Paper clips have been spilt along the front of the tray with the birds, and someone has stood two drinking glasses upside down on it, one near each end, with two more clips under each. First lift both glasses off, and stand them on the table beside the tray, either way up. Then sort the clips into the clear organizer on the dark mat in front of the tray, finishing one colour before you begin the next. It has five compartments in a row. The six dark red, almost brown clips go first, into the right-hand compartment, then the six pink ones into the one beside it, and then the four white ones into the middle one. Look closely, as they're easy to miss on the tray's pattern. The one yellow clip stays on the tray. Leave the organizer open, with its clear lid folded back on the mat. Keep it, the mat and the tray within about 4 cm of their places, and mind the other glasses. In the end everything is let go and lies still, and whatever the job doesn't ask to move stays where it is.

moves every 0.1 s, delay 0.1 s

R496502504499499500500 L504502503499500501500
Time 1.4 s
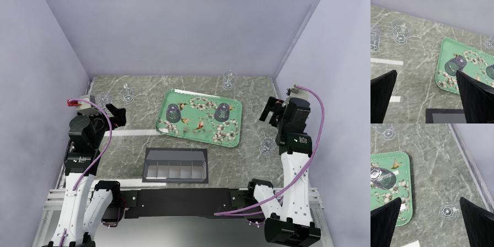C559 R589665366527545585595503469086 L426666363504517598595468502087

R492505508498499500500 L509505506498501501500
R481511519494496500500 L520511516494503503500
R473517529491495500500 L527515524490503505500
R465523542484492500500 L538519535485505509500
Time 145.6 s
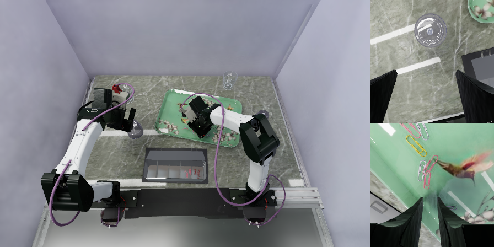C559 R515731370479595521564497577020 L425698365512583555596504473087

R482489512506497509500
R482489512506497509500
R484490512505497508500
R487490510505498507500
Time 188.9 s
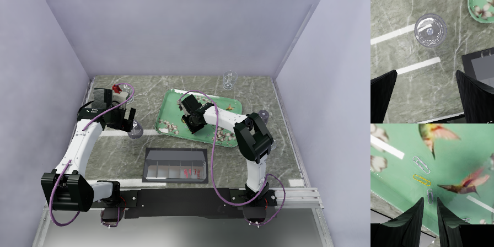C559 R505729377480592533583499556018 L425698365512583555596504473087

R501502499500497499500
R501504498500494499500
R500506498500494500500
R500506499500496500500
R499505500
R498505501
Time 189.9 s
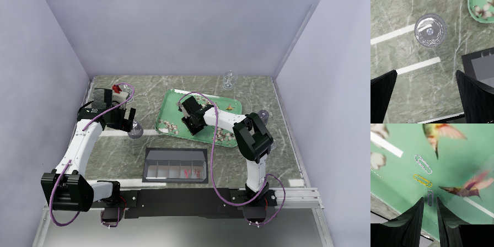C559 R505731376478592532580498560018 L425698365512583555596504473087

hold
hold
R500502500500499500488
R500501500500500500488
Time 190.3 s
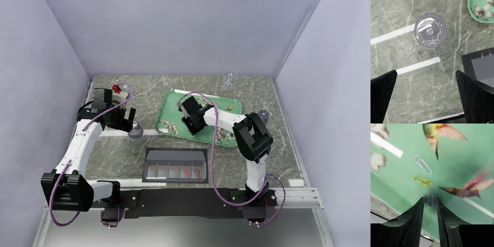C559 R505732376478592532580498560016 L425698365512583555596504473087

R500501500500500500493
hold
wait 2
R500501499499500500505
hold
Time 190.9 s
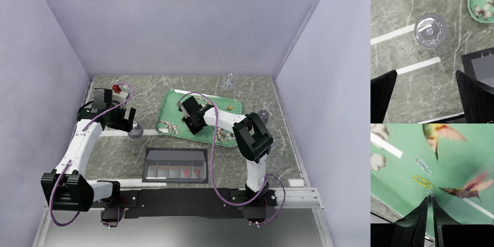C559 R505732376478592533580498560006 L425698365512583555596504473087

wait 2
R501494499
R501487499
R500472498500502499500
R499458497500505499500
R494449493501509500500
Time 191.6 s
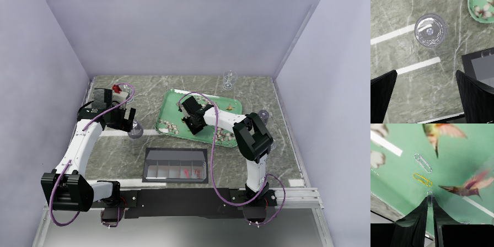C559 R506731376479593531580498560006 L425698365512583555596504473087

R491445488502512501500
R485449472503516501500
R481451460503520501500
R474453447504528501500
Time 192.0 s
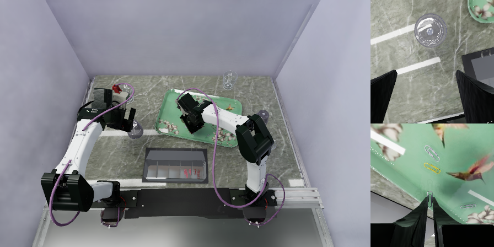C559 R502723371483594530585499553006 L425698365512583555596504473087

R470454440505535501500
R471456437505539501500
R475458437506540501500
R484463442506537501500
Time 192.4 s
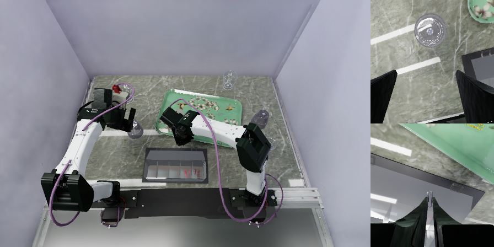C559 R490715351491594533595498532006 L425698365512583555596504473087

R492470446506534500500
R498480453505526499500
R500488459505520498500
R501499471505514498500
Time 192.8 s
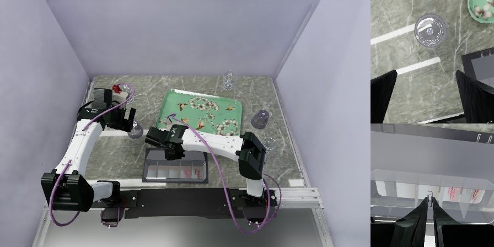C559 R484710332498594535600499508006 L425698365512583555596504473087

R501507480505510498500
R503518492505507499500
R506529499505505498500
R505532503505504499500
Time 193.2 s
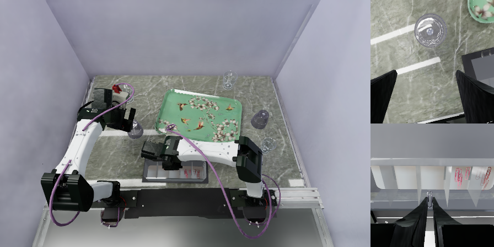C559 R484714324502594535600497501006 L425698365512583555596504473087

R500528505506503500500
R497516506506502502500
R496508507506501502500
R497500506506501502500
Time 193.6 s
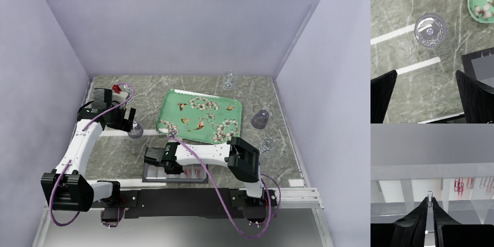C559 R485725324505594534600495499006 L425698365512583555596504473087

R499497506506501501500
R501496505506501500500
R503495505505501499500
R504495505505501498500
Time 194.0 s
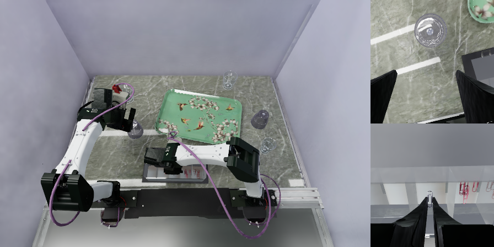C559 R484726324502594535600498498006 L425698365512583555596504473087

R504495504505501498500
R504495503505500498500
R503495502503500499500
R502496501
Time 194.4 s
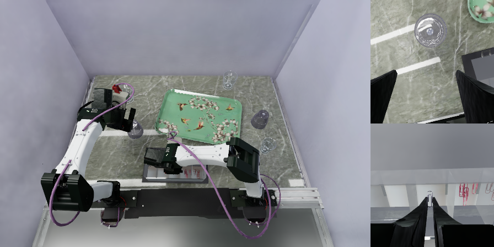C559 R484725325503592538600498498006 L425698365512583555596504473087

R502496501
R502497501
R501497500
R500497500
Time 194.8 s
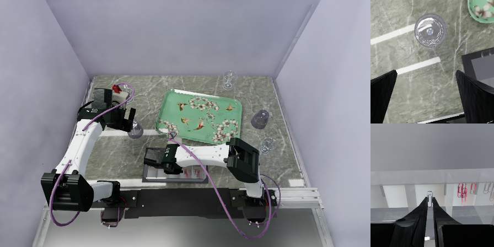C559 R484725325504592539600497498006 L425698365512583555596504473087

R500497500
R499497500
R499497500
R499497500
R499497500
R499497500
R499497500
R499498500
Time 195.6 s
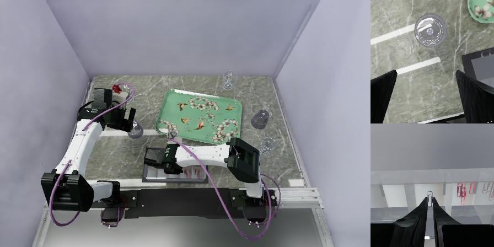C559 R485725325504592539600497498006 L425698365512583555596504473087

hold
hold
hold
R500500500500500500514
